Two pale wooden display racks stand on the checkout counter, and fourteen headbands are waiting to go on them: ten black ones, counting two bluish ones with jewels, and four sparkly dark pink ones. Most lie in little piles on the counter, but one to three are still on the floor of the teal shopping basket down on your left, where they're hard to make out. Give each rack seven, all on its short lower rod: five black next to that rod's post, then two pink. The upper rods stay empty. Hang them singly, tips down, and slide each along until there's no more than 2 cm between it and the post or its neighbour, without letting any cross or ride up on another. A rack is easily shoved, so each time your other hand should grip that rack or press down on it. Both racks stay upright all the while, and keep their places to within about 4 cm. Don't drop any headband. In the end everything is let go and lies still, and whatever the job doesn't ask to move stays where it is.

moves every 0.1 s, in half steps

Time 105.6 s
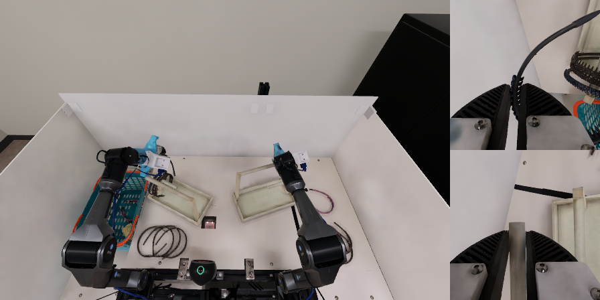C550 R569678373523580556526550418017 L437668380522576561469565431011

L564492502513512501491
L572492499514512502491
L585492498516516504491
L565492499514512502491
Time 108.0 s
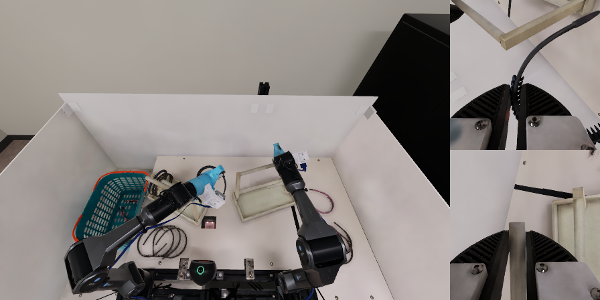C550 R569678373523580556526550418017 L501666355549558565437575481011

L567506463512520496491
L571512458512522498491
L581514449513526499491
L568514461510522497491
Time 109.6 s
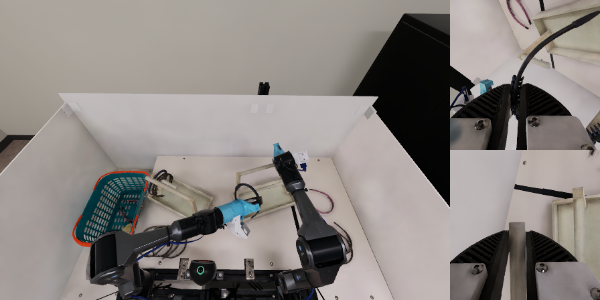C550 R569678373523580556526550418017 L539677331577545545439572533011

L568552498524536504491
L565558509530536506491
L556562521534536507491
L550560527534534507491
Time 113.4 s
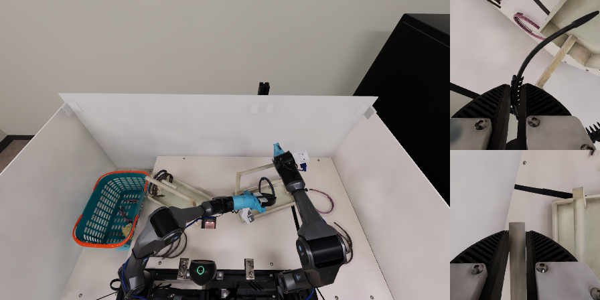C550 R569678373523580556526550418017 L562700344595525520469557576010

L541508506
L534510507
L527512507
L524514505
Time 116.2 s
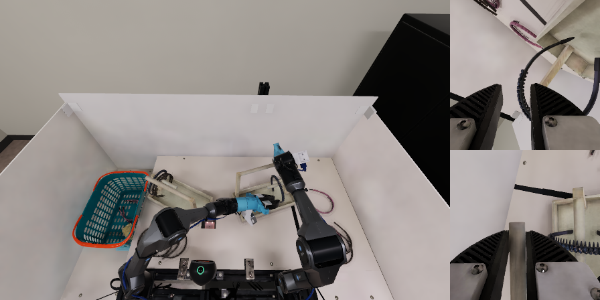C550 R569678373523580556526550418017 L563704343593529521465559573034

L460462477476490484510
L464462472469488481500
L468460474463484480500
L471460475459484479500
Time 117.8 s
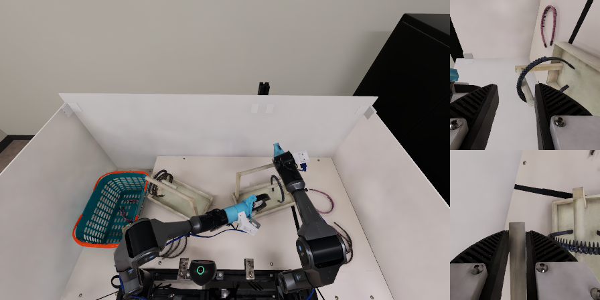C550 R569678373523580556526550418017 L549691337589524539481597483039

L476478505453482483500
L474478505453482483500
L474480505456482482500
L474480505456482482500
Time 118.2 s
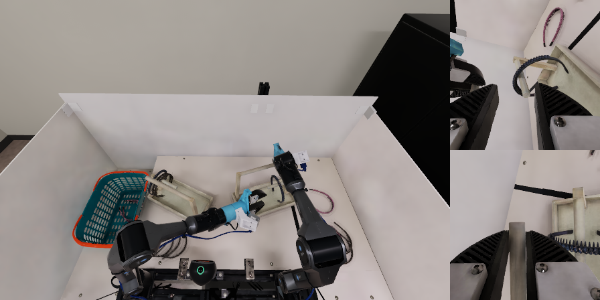C550 R569678373523580556526550418017 L545689338586527543492591458039

L474480505456482482500
L474480505457482483500
L476480505458482481500
L476480505460484482500
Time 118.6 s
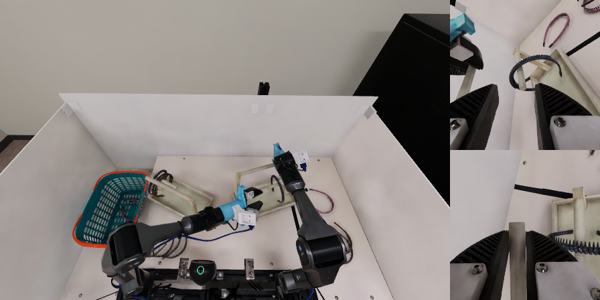C550 R569678373523580556526550418017 L542687338584530545505578438039

R500500500500500500521 L475480507460482482500
R500500500500500500521 L472480510459482483500
R500500500500500500516 L472480510461482484500
L474476511462480482500
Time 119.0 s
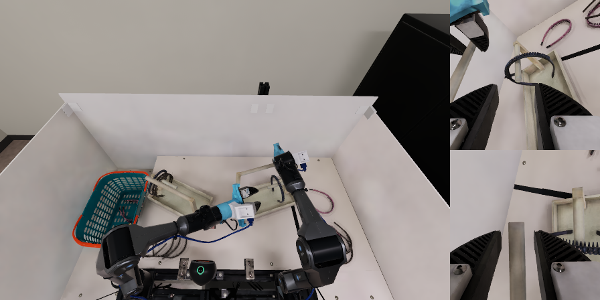C550 R569678373523580556526550417037 L539686338582535546517561423039

R494482489 L477472510464480481500
R488466476 L479470509463480480500
R482454465 L481468510463480480500
R475446460501498503500 L481466510463480480500
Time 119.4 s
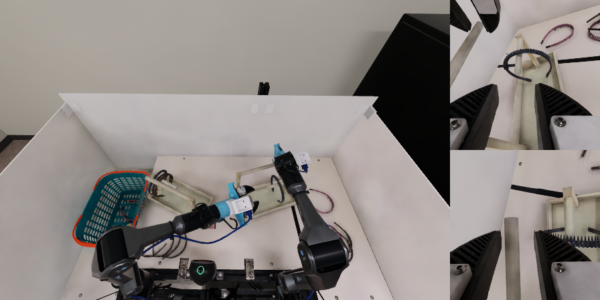C550 R568675369524581554525549416037 L536684338579539547530542415039

R467460448503494510491 L481468510464480481500
R463480433503490514491 L482470508465480479500
R468494446501490513494 L486472507474486483500
R464520451500488515500 L488472508477486486500
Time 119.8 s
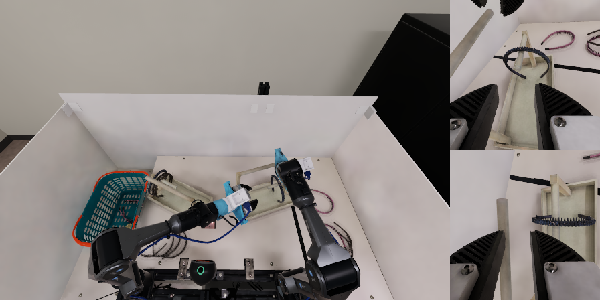C550 R564671359517581556525551418028 L534683338578542547541524412039

R456538454501484518500 L488472508477486486500
R450546454504482521500 L488472508477486486500
R444552468505482524500 L486472507478484485500
R442556483507482525500 L486472507479484487500
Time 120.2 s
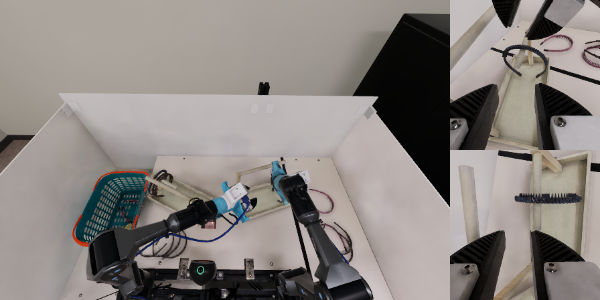C550 R557680350503583556526553419028 L532681338577544547549508413039

R443560492507482525500 L486472507479486487500
R445562503508484523500 L485472509479486487500
R450564512509486521500 L485472509480486485500
R454560518510490519500 L486472507478484485500
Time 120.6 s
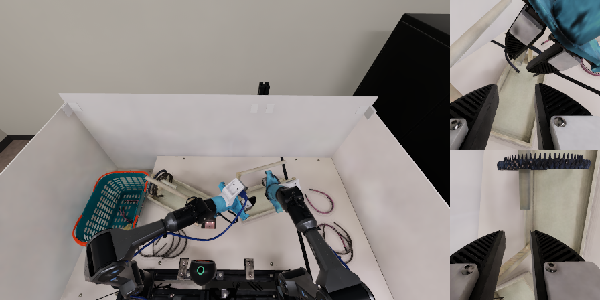C550 R549692348488582556526557422028 L531680338575547547555494417039

R457560526510492517500 L486472507474482483500
R460564534510492517500 L484472507473482482500
R470550531508494512500 L485472509481486488500
R475546531507496509500 L483472510479484487500
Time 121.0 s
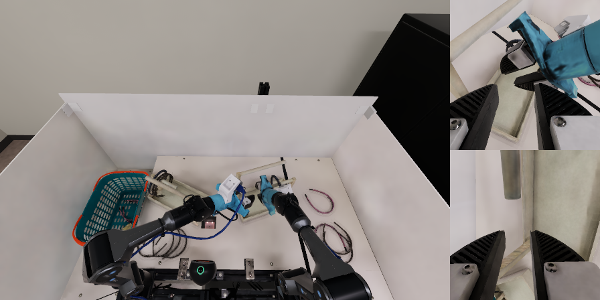C550 R544703351479579558525561425028 L529679338574549546561479424039

R476544531508498507500 L483472510473482482500
R483532526507498505500 L478472512469478481500
R489516517505500504500 L478472512467476480500
R493502512 L478472512465476479500
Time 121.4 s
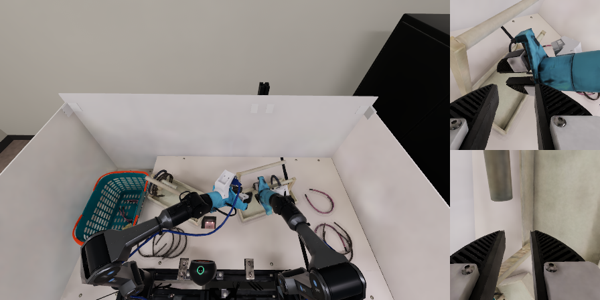C550 R542708353477577559524563426028 L526677339572552546567461437039

R495498511 L478474512465474479500
R496500509 L478474512463474479500
R496500509 L477474514464474477500
R497500507 L479474515464474477500
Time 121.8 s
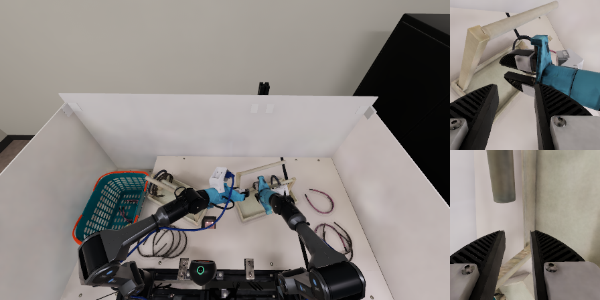C550 R542708354477577560523564427028 L523676340571555544570443458039

R496500505 L479474515464474477500
R497500503 L481474516463474479500
L480474518462474478500
L479474520463474479500
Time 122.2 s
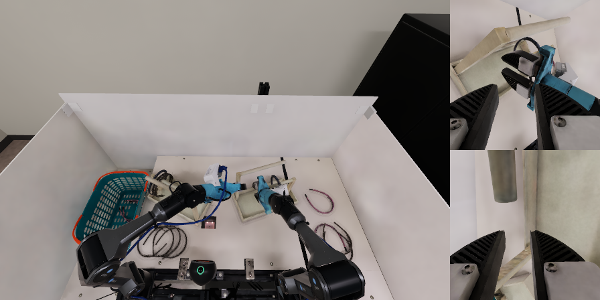C550 R542708354477577560523564427028 L521673342570557543568429483039

L479478520463474479500
L481482520463474479500
L482484523462474478500
L483484526462476478500
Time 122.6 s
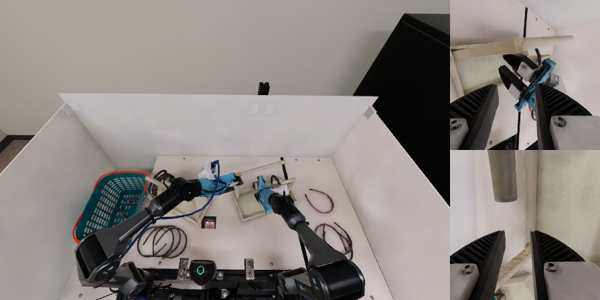C550 R542708354477577560523564427028 L518671345571558540560420509039

L485486526461476480500
L485492526461476480500
L485496526463476480500
L489496521473482487500
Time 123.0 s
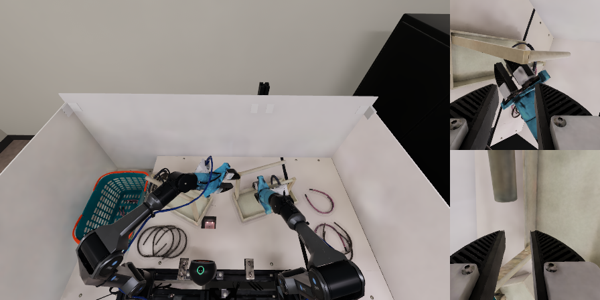C550 R542708354477577560523564427028 L516669348572558538548419534039

L490496520477484488500
L490496520475484488500
L491496518475486488500
L490498520473484487500
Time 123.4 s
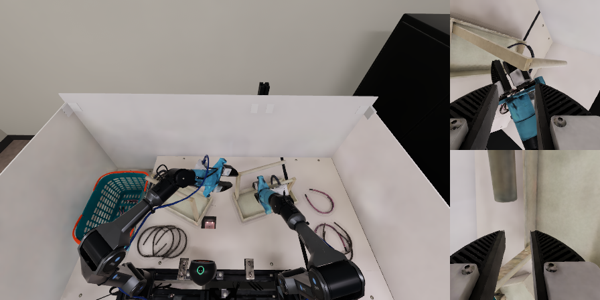C550 R542708354477577560523564427028 L514669350573559535539422548039

L487498521472482484500
L489498517476484486500
L493498512484490491500
L496498509493494497500
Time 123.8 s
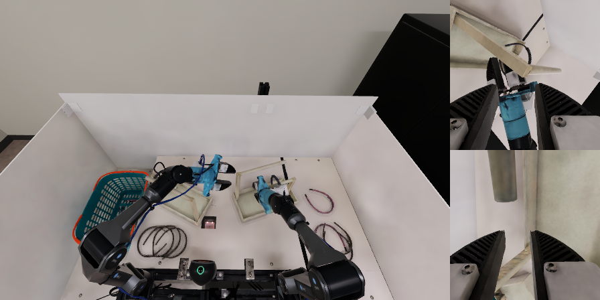C550 R542708354477577560523564427028 L513669352574558534530426560039

L497500507
L497500507
L497500507
L497500507
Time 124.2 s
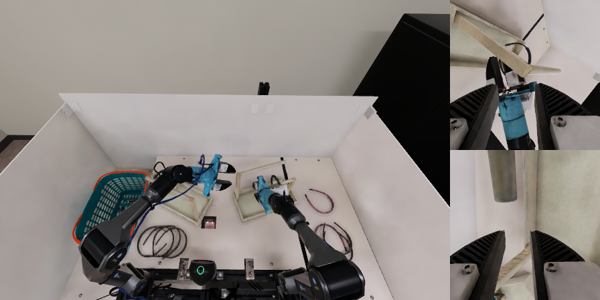C550 R542708354477577560523564427028 L513669352574558534529427561039

L497500507
L498500506
hold
hold
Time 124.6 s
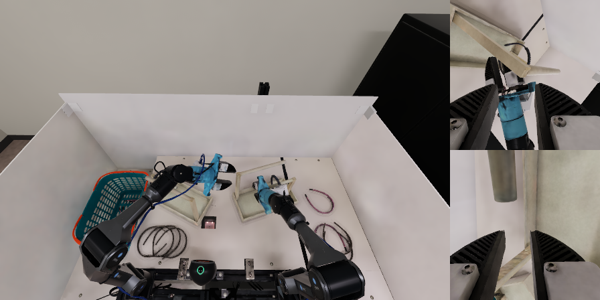C550 R542708354477577560523564427028 L513668353574558534529427561039

hold
hold
L496502505488494493500
L492502510476486486500
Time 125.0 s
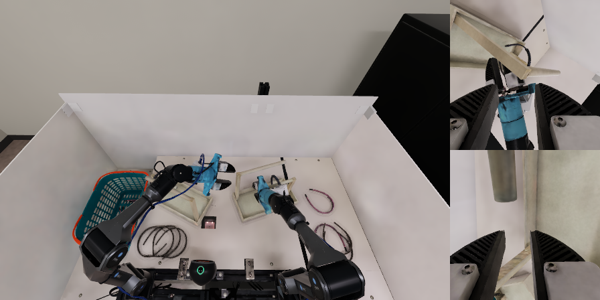C550 R542708354477577560523564427028 L512669353574558534528428564039

L489502511465480479500
L491504507460478477500
L493508501458478476500
L494514498457478478500
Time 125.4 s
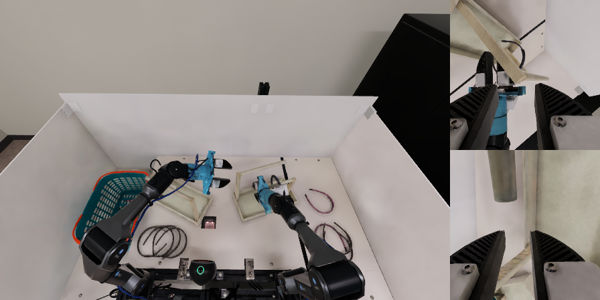C550 R542708354477577560523564427028 L510668356576556533510440579039

L495518496455478477500
L496518494455478477500
L498520495455476477500
L499522493455476477500
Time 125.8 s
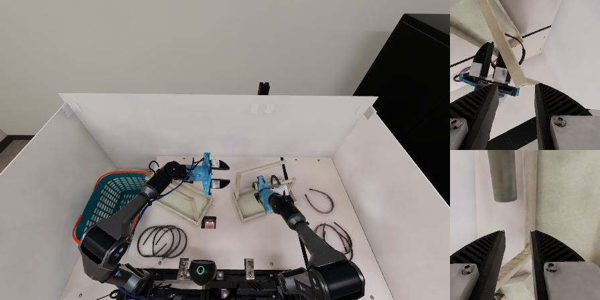C550 R542708354477577560523564427028 L509671356578555530493459591039

L502524494457476478500
L503526497457474478500
L507528503461474480500
L512532507462474482500
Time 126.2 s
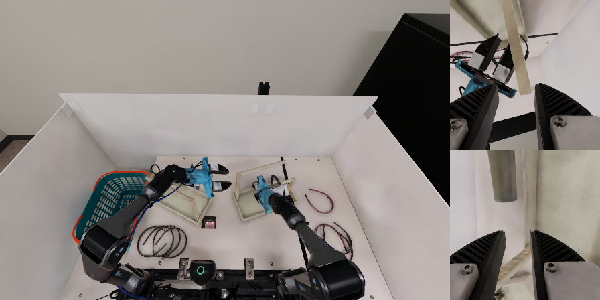C550 R542708354477577560523564427028 L510675355580553528479481596039

L522542509464478483500
L529548509467480486500
L524538504476486490500
L527530502485492494500
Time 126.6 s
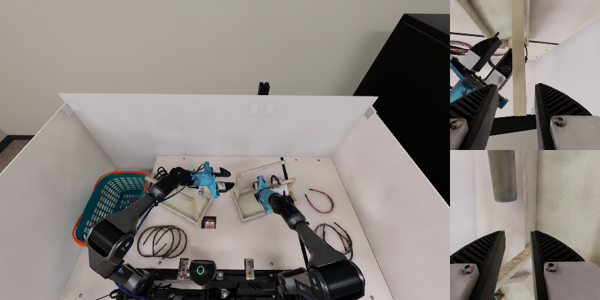C550 R542708354477577560523564427028 L513681357580553527469497595039

L528524505493494497500
L530522506494496498500
L527516507
L519504508
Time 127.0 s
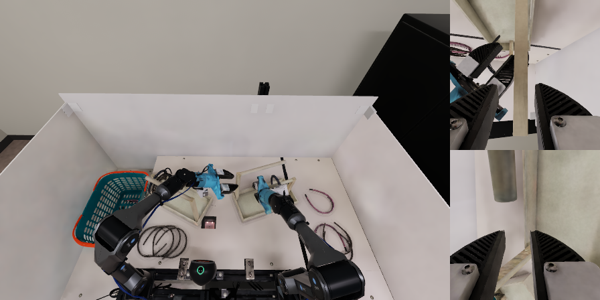C550 R542708354477577560523564427028 L516686357580554526469500595039

L517500507
L519500508
L521502506
L521504506
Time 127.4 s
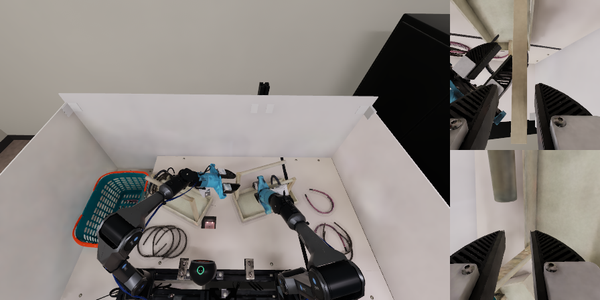C550 R542708354477577560523564427028 L519687358580554527468500595039

L519504506
L515500506
L509498504
L506496502
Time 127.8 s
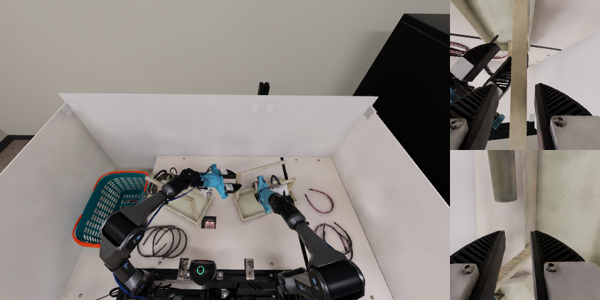C550 R542708354477577560523564427028 L520688359580554527468501595039

L506494500
L506496500
L506496500
L504496502
hold
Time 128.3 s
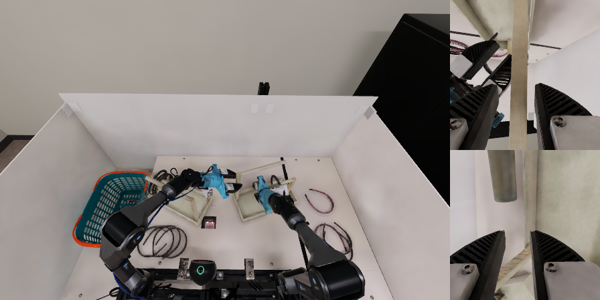C550 R542708354477577560523564427028 L521687359580553527467501594039

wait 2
L499500502
L498500506
R517496507 L498500506
R535496514 L498500504
R545498516 L497500503
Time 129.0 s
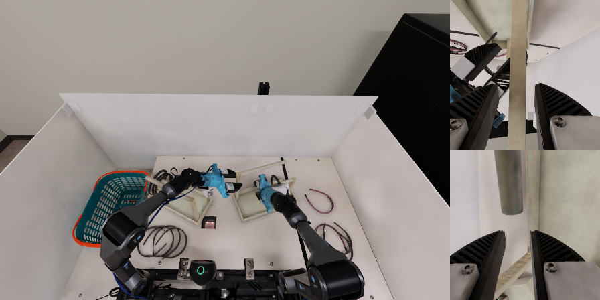C550 R545707356477576561522565428028 L521687360580553528467501594039

R547502513 L497500503
R544504509 L497500503500500500461
R541504506 L497500503500500500461
R543504507496498498500 L497500501500500500476
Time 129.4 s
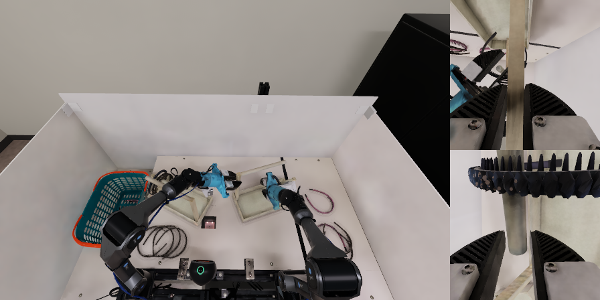C550 R552707359477576561522565428028 L521687360580553528467501594017

R545502507 L498500499500500500484
R542502508 L498500499500500500484
R540502508 L498500499500500500484
R535504505
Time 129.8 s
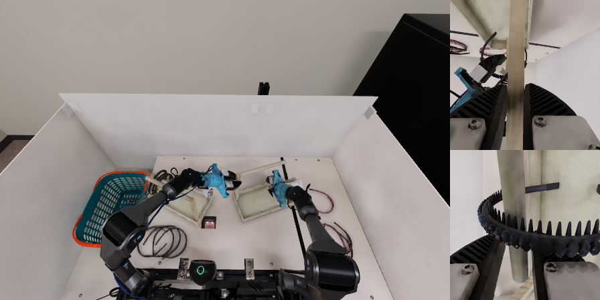C550 R560707361478576561522565427028 L521687360580553528467501594018

R531504504
R531502504
R531502504
R535502505
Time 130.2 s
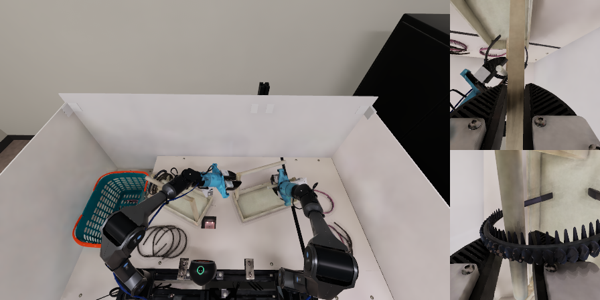C550 R565707363478576561522565427028 L521687360580553528467501594018

R538500507
R524500504
R521500502
R519502501
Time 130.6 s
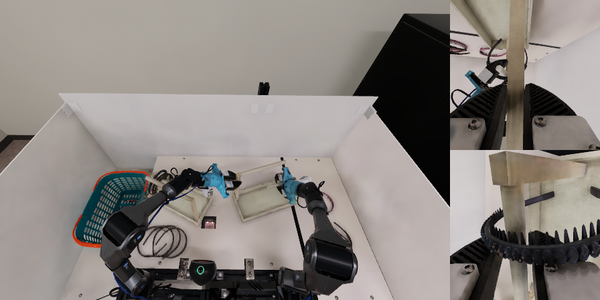C550 R571707365478576561522565427028 L521687360580553528467501594018

R521502502
R519502501
R515500500
R513500499
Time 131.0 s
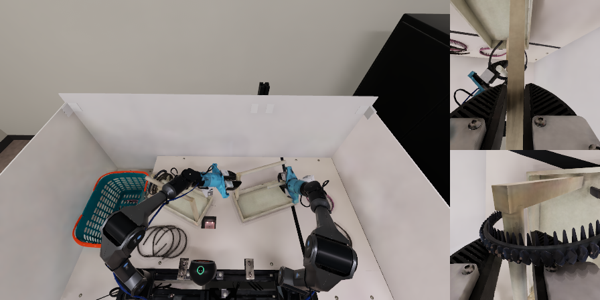C550 R574707366478576561522565427028 L521687360580553528467501594018

R507500499
R509500499
R509500499
R510500497
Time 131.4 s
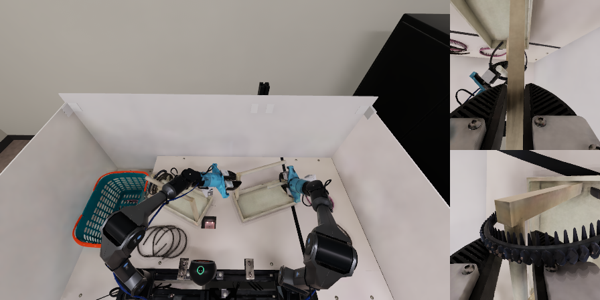C550 R576707367478576561522565427028 L521687360580553528467501594018

R504500495
R500500496
R498500495
R498502495
R498500495
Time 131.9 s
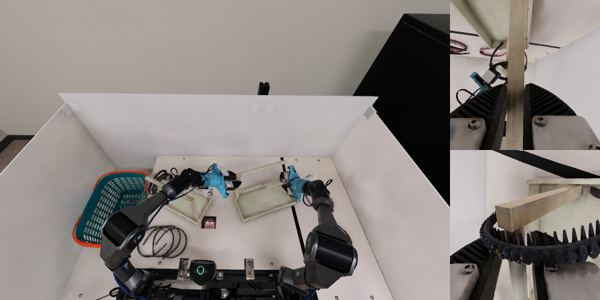C550 R577707367478576561522565427028 L521687360580553528467501594018

R496500494
R497500497
hold
hold
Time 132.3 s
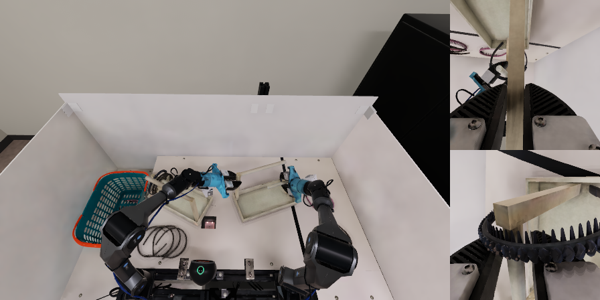C550 R577707366477577560523564427028 L521687360580553528467501594018

hold
hold
R490496494 L500500500500500500521
R481492488 L500500500500500500521
R482480475 L502500501500500500516
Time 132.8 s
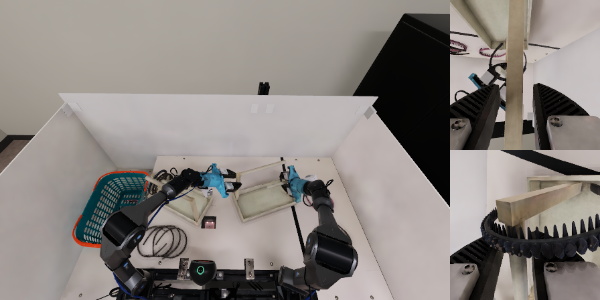C550 R576706366477576561522565427028 L520688360580553528466501594036

R487472464 L503498499
R491470458 L487488488
R492470456 L472478480
R500480457494502498500 L454466481503502499500
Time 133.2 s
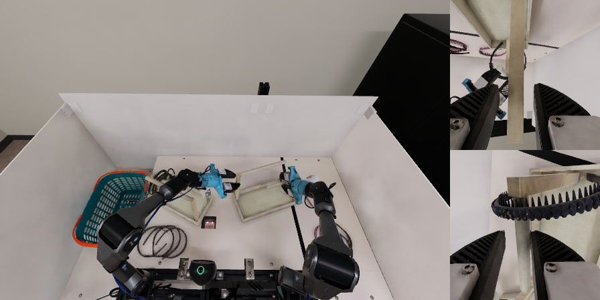C550 R574700361476576561523565428028 L518685359580552529466500594037

R507488457494504498500 L446460484506502502500
R514496456493506497491 L439456497512506507500
R517498453491508496491 L437452507519508512500
R514502460491506496495 L453462509517510511500
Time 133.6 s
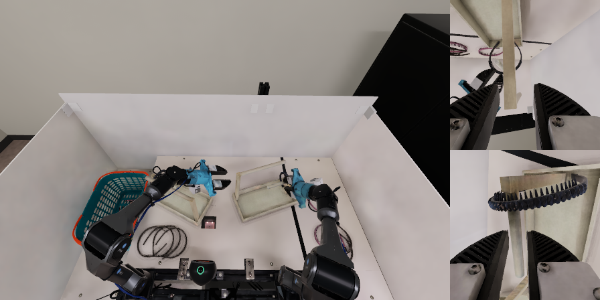C550 R576697356479577560522563426020 L507678360579553531467493594037

R521502448487510495500 L450458512519510516500
R531502435486514492500 L443454513522510520500
R531502435486514492500 L444458510520510519500
R537506426483516489500 L440460504522508520500
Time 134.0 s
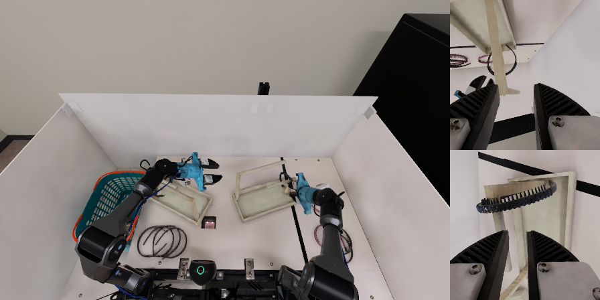C550 R580696347485581556519558421019 L498672362575557533473480594037

R541508422482520486500 L438464498521508522500
R545508417480522485500 L435464495523508522500
R548508414478524485500 L428466490524508525500
R549510412477524482500 L422468485525506528500
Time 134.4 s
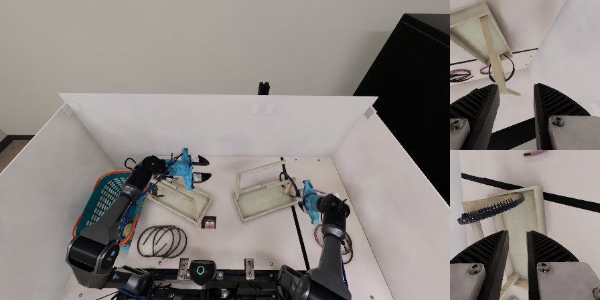C550 R587695335498587549514549414019 L487667361569561538479467592037

R547510418479524483500 L427472483524506525500
R546510419479524483500 L424474480524506527500
R547510418479524483500 L420478478524506527500
R545510421481524484500 L423484477522504526500
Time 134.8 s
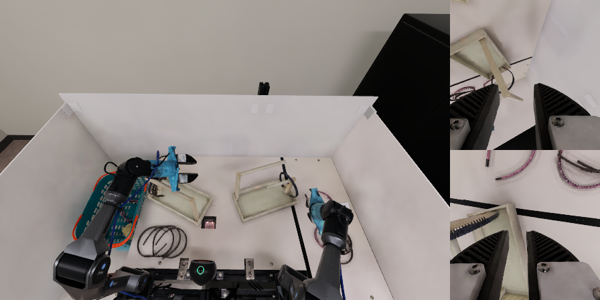C550 R594695323512591539507539408019 L474661358562564545487452587037

R545508421481524484500 L422490475521504528500
R546508419479524483500 L420494474520504530500
R543508422481524484500 L423496473518504529500
R543508420480524481500 L420496474520504530500
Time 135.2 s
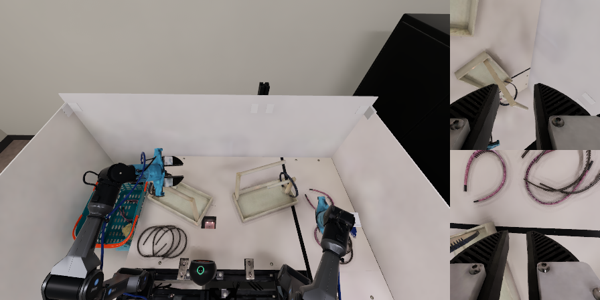C550 R600695312524593528499529404019 L461659354553567552495441580037

R544506419480526481500 L418498473520504530500
R543506422482524482500 L424502473518504529500
R528504447486516488500 L422508475518504531500
R515504469492508493500 L419514476518504531500
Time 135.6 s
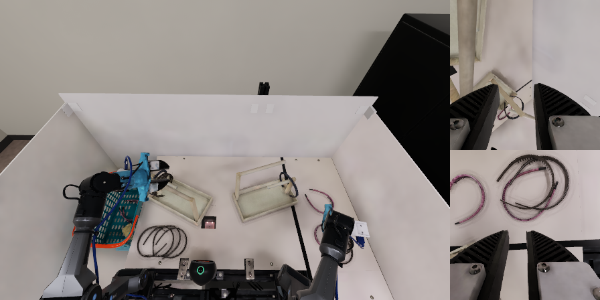C550 R605695303533593517491521403019 L448658350543567560505432573037

R507504483495504496500 L427514479517504528500
R505504489 L426524485514506529500
R505506489 L428534490512508529500
R504506491 L431536494510508528500
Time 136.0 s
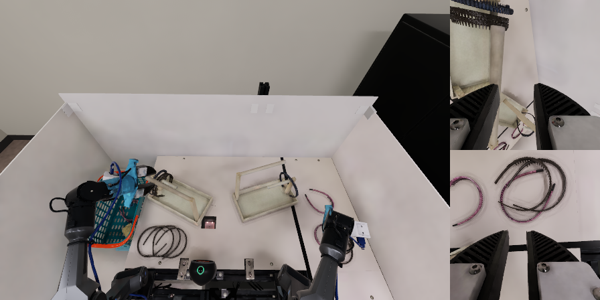C550 R606695302534593516491520403019 L434663347533569564518428567037

R503504493 L440542504508512523500
R502502496 L449542509503512519500
L460540514503512514500
L480540522499508508500
